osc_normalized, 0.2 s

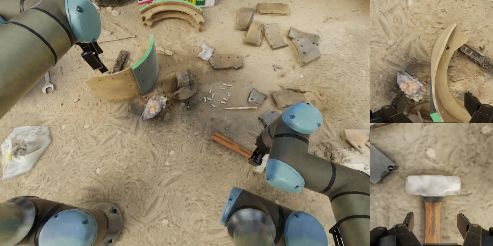R 255 -264 73, 0 0 -100, -86 52 0, 68. L 529 296 261, 5 -16 -99, 93 36 -1, 87. Camera 78 3 745, 41 0 -91, 1 -100 0

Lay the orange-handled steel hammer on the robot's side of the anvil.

[0.007, -0.006, -0.072, 0.000, 0.000, 0.000, -0.55, 0.000, 0.000, 0.000, 0.000, 0.000, 0.000, -0.98]
